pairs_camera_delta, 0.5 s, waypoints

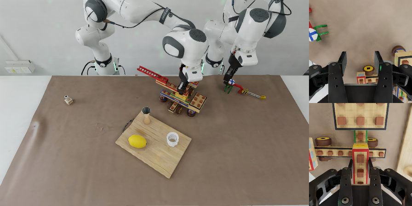R 150 -66 966, -4 56 83, -53 69 -49, 31. L 381 -122 930, -1 59 81, -63 63 -46, 49. Camera 897, 1 -59 -81

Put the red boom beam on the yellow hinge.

R: position x=+0 y=+3 z=+4 rotation rx=+0.3 ry=-0.2 rz=+0.6 grip=-31 | L: position x=+0 y=+0 z=+0 grip=+1
